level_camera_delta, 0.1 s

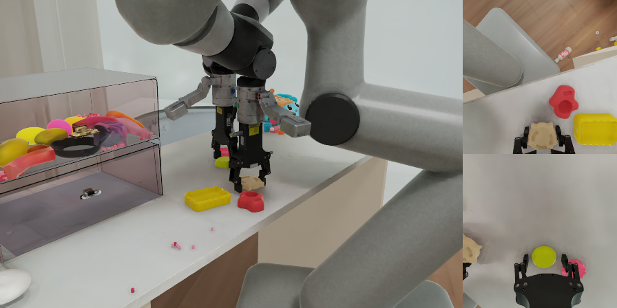R -18 360 1011, 0 100 0, -49 -1 87, 69. L 40 362 856, 0 100 0, -82 0 -57, 55. Camera 380, 0 33 94, 100 0 0

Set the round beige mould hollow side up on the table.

R501502500500500500497 L500501500500500500488
